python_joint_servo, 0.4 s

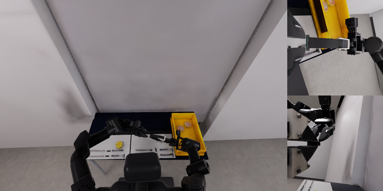R joints -33 -24 22 -42 -54 60 81, 480 -67 301, 22 96 16, 16 12 -98, 11. L joints -76 36 -94 -81 43 3 -49, 485 -27 323, -9 -78 -62, -97 21 -13, 19. Camera -55 -47 1398, 69 4 -73, 2 -100 -4
right.servo_j([-0.568, -0.427, 0.390, -0.729, -0.950, 1.039, 1.414])
right.gripper.move(0.011)
left.servo_j([-1.332, 0.620, -1.642, -1.420, 0.745, 0.058, -0.855])
left.gripper.move(0.019)

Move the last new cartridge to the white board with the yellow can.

right.gripper.move(0.000)
left.servo_j([-1.330, 0.613, -1.641, -1.418, 0.743, 0.061, -0.852])
left.gripper.move(0.059)
